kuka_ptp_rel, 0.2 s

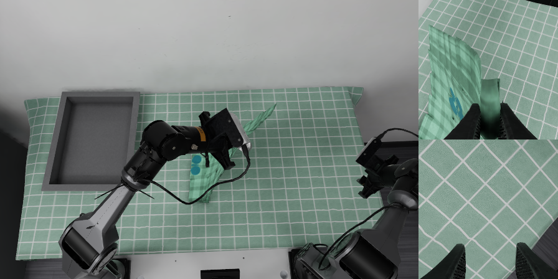R joints -45 83 -62 11 63 -95, 229 -475 170, 25 -2 -97, 68 -70 19, 36. L joints -42 99 -114 -23 66 28, 287 -74 369, 25 -68 -68, -93 -36 1, 11. Camera 13 3 1046, 38 -2 -93, -5 -100 0

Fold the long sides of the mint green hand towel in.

R: GRIP(34.6)
L: PTP_REL {A1 4.94, A2 -4.30, A3 0.07, A4 -2.23, A5 -0.05, A6 -0.06}
L: GRIP(0.0)
